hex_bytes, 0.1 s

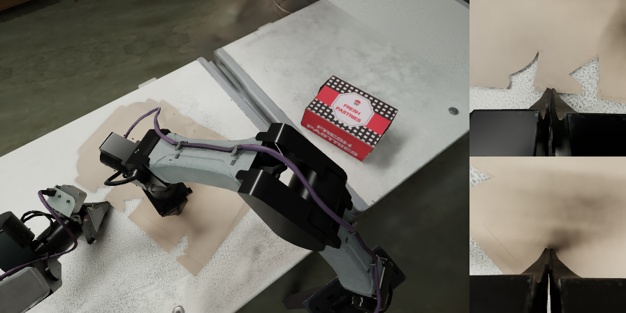R -134 667 210, -10 99 10, 79 2 61, 0. L -299 667 219, 43 32 84, 89 1 -46, 0. Camera 685, 0 89 46, 100 0 0

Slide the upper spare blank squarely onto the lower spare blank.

800800800800800800FFF8067FE7FC800800800FFF
